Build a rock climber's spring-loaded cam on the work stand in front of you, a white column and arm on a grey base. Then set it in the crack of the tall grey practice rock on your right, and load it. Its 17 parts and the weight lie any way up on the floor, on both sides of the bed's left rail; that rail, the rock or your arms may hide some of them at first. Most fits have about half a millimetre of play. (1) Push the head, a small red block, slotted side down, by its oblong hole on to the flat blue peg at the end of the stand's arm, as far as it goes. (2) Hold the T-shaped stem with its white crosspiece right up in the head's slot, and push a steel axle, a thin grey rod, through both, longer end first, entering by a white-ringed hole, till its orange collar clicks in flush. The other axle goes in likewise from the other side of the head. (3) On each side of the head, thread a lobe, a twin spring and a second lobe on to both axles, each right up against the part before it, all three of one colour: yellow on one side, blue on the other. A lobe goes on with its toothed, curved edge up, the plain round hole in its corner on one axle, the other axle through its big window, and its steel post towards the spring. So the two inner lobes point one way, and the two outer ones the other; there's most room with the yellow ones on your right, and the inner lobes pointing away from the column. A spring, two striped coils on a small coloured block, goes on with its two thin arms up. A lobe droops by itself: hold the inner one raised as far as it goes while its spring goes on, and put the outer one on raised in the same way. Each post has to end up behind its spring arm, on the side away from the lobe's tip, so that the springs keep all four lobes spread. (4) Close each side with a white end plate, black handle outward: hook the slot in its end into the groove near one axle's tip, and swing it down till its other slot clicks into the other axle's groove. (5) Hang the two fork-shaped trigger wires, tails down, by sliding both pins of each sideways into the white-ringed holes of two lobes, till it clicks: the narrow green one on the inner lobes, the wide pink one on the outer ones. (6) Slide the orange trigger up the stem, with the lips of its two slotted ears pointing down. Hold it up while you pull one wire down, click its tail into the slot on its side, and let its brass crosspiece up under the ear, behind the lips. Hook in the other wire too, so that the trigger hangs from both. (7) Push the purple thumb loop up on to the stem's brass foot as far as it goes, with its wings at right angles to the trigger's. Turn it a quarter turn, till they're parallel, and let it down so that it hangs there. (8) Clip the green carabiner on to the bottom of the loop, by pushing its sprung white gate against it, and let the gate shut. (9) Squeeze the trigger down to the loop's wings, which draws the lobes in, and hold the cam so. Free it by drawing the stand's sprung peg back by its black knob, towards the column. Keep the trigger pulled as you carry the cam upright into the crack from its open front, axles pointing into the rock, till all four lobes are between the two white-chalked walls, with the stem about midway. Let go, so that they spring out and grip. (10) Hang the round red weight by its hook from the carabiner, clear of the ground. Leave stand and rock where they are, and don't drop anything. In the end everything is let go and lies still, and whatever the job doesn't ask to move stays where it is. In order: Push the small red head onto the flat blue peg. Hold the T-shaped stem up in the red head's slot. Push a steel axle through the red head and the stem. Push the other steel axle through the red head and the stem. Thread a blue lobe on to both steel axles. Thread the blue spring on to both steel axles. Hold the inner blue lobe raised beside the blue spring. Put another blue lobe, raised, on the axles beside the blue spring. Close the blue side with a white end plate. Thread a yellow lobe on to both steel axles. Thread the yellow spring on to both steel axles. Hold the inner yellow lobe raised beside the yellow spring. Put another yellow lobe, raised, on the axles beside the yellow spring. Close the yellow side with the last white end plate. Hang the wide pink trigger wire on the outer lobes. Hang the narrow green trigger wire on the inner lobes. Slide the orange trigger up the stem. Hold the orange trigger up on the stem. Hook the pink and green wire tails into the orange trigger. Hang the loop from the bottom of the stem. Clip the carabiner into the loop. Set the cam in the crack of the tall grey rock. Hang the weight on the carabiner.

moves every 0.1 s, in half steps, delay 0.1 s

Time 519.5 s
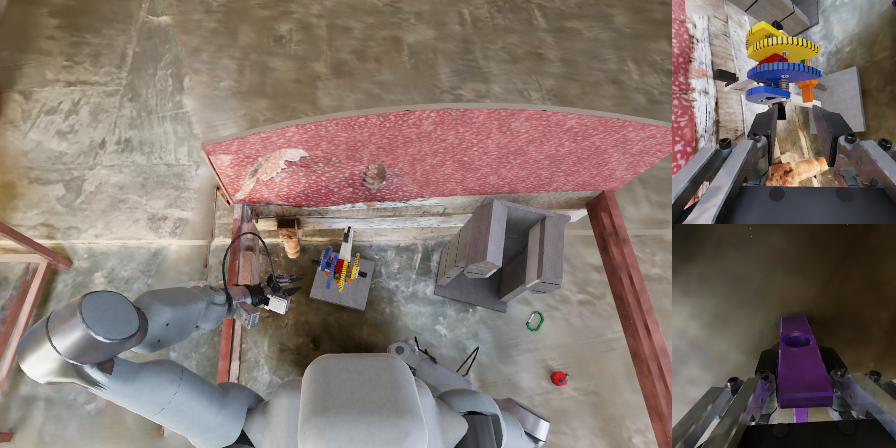C566 R545884272493599493427500568031e617775228 L476774324567563539478567430030e410640267

R500498500500500500507
hold
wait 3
R503488499
R502474501
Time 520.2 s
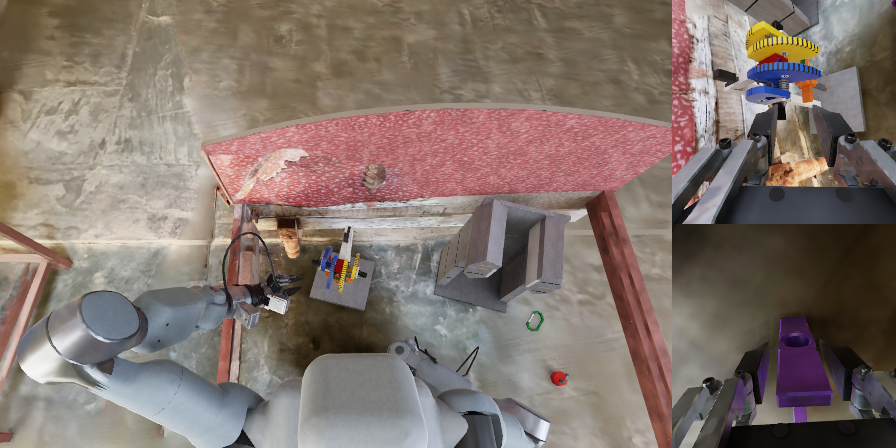C566 R545883272493599493427500568046e617775228 L476774324567563539478567430030e410640267

R501466503
R501466503
R503466504
R501466503
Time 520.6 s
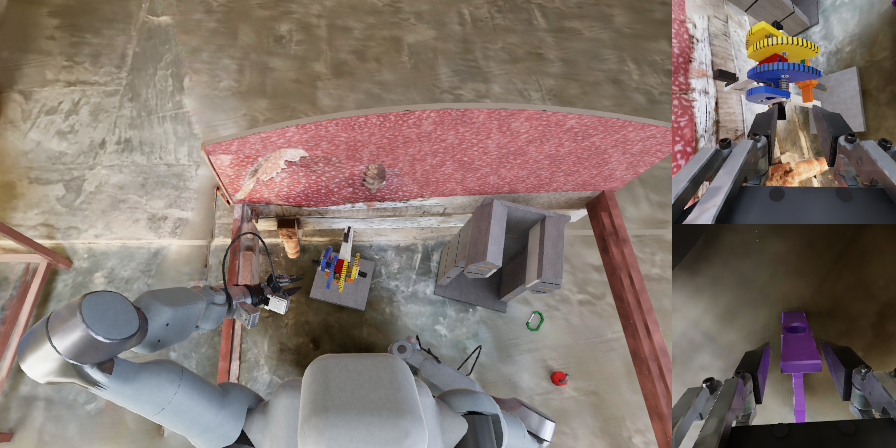C566 R545877272493600493427500568046e619773228 L476774324567563539478567430030e410640267

R502460505499500502500
R503454506496500503500e523480520
R505470507e517484518
R502488508
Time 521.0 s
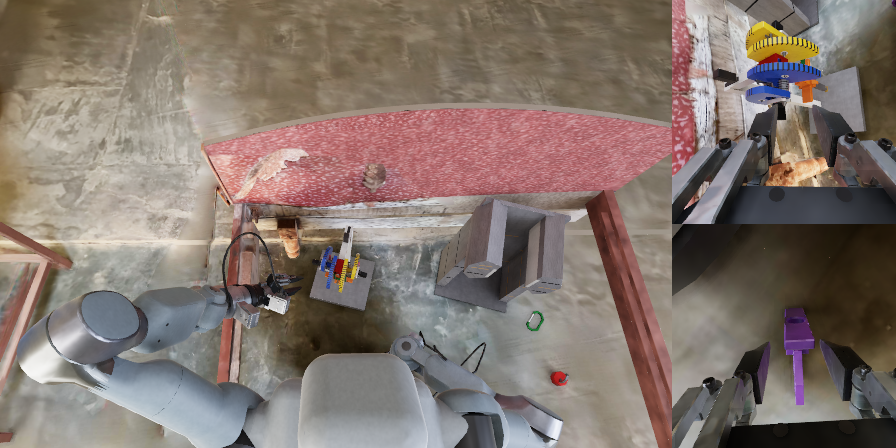C566 R546870273492599491427501568046e622770229 L476774324567563539478567430030e410640267

hold
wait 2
R498524495
R497544494501500498500
R496550491
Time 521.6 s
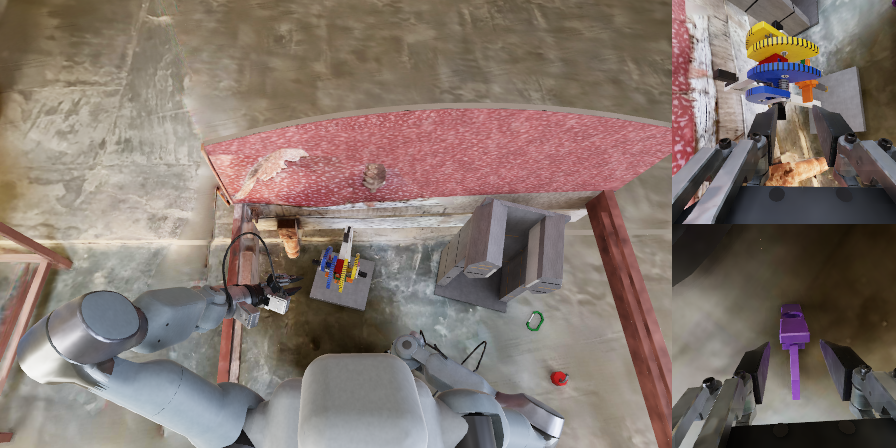C566 R546871274492599492427500568046e622770230 L476774324567563539478567430030e410640267

R496532491
R498526495501500498500
R498524499
R497524494e495506509
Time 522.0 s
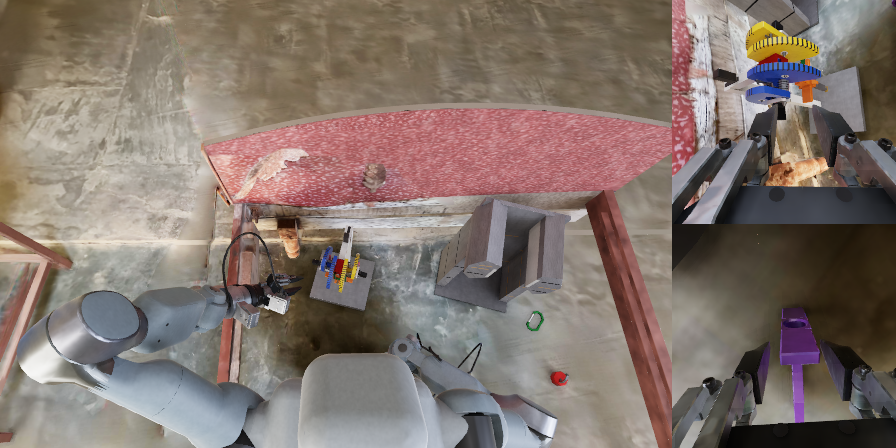C566 R546877273493599492427500568046e620772230 L476774324567563539478567430030e410640267

R499520497e497504510
R500516500
R500514500
R496516500
